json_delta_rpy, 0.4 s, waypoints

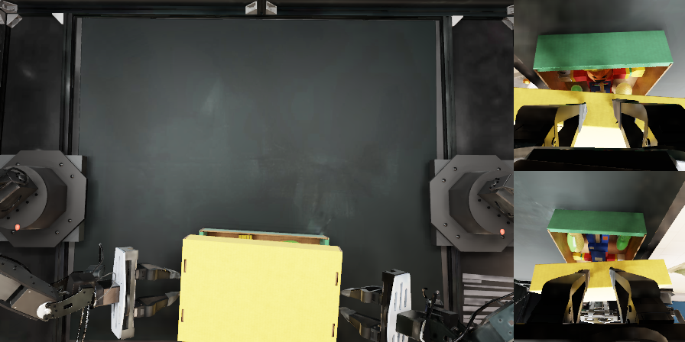R -182 -158 145, 9 62 -78, -100 5 -7, 25. L -163 153 121, -1 -75 -66, 100 -5 5, 24. Camera 1 3 847, 7 0 -100, 1 -100 0

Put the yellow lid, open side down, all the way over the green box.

{"right": {"position": {"x": 7.9, "y": 8.1, "z": -26.0}, "rotation": {"roll": 0.5, "pitch": 0.3, "yaw": -0.3}, "grip": 0.35}, "left": {"position": {"x": 6.1, "y": -5.9, "z": -30.0}, "rotation": {"roll": -0.4, "pitch": -0.5, "yaw": -0.7}, "grip": 0.35}}
